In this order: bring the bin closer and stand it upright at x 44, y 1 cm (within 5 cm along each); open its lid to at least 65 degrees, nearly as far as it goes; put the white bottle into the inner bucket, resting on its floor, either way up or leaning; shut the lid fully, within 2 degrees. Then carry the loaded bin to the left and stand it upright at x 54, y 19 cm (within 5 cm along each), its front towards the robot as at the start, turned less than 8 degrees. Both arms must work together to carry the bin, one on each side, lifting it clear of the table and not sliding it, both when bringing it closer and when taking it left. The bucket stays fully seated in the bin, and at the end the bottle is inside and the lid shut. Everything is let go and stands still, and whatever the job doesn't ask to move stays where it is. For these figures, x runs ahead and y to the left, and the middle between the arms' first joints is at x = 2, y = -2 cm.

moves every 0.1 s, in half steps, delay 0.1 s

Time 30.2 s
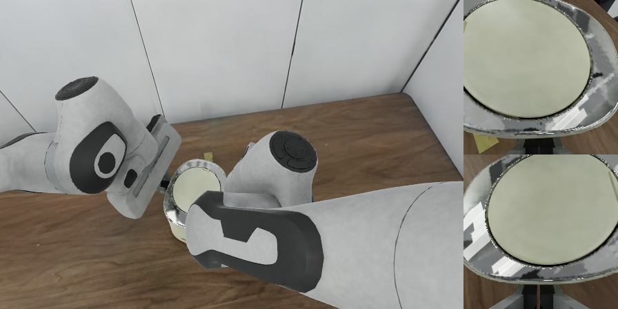C557 R496659317468594511534501594002e558538238 L464658330532594489466500406000e409552239

R491492502 L512498493
R491486502 L512492493
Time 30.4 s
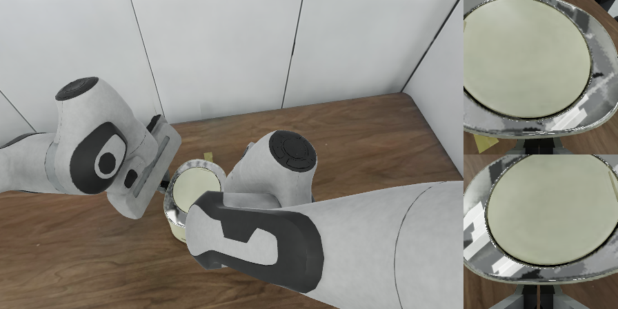C557 R496659317469594511534501594002e558538238 L464658330532594489466500406000e409552239

R491480502 L512486496
R491474502 L512482496
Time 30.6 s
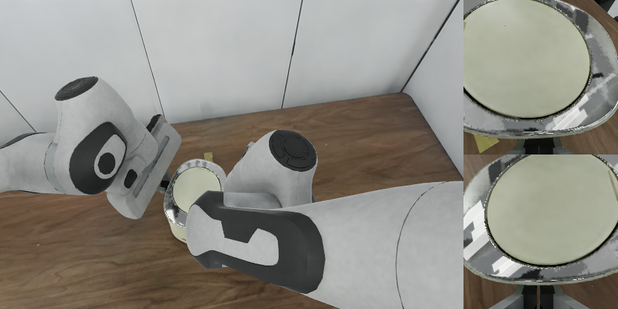C557 R496658317469594511534501594002e558538237 L464658330532594489466501406000e409552238

R491472502 L514480495
R491482502 L512486493
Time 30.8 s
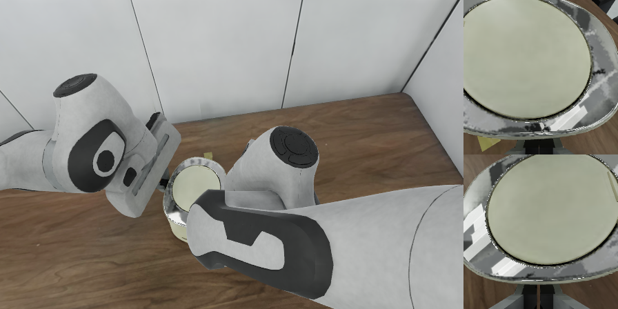C557 R496656317469594511534501594002e559538236 L464656330532594489466501406000e409551237

R490490500 L512492493
R490496500 L511498494
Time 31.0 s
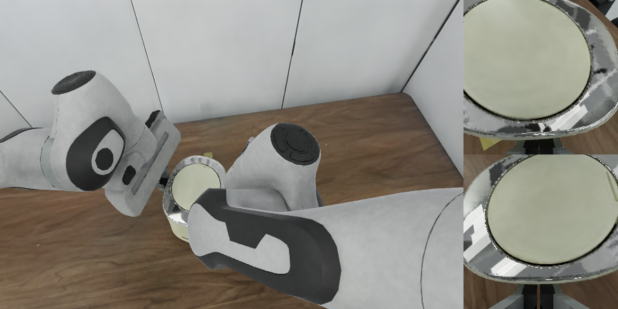C557 R496655317469594511534501594002e560538235 L464655330532594489466501406000e410551237

R491494502 L512498496
R491494502 L512498496
R491494502 L512498496
R491494502 L512498496
R491494502 L512498496
R491494502 L512498496
R491494502 L512498496
R491494502 L512498496
R491494502 L512498496
R491494502 L512498496
R478476507 L499480498
R464456509 L485460504
